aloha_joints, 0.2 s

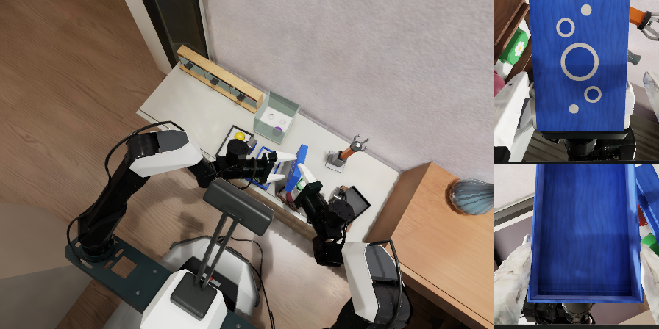R joints 26 103 -40 -68 24 84, 418 -82 124, 59 76 -28, -42 -1 -91, 85. L joints -41 115 -60 -61 -10 -85, 425 -43 127, 57 -78 -26, 42 1 91, 100. Camera 203 -33 888, 22 13 -97, 50 -87 0
[-0.721, 2.002, -1.055, -1.063, -0.172, -1.484, 0.99, 0.451, 1.805, -0.695, -1.195, 0.413, 1.472, 0.85]

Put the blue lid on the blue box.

[-0.730, 2.050, -1.135, -1.024, -0.173, -1.480, 1.00, 0.451, 1.805, -0.695, -1.195, 0.414, 1.472, 0.74]
